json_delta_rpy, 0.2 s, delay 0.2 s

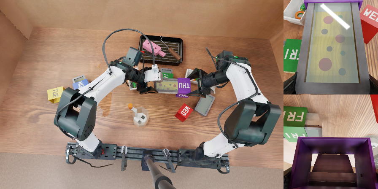R 312 -181 156, -1 65 -76, -100 -1 0, 81. L 311 -19 152, 0 -76 -65, -100 -1 0, 70. Camera -19 39 858, 37 1 -93, 6 -100 1

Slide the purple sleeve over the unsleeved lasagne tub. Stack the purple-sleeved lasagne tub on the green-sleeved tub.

{"right": {"position": {"x": 1.0, "y": 1.4, "z": 0.9}, "rotation": {"roll": 0.2, "pitch": 0.0, "yaw": 0.0}, "grip": 0.42}, "left": {"position": {"x": -1.0, "y": -1.3, "z": -0.7}, "rotation": {"roll": -0.2, "pitch": -0.1, "yaw": 0.0}, "grip": 0.31}}
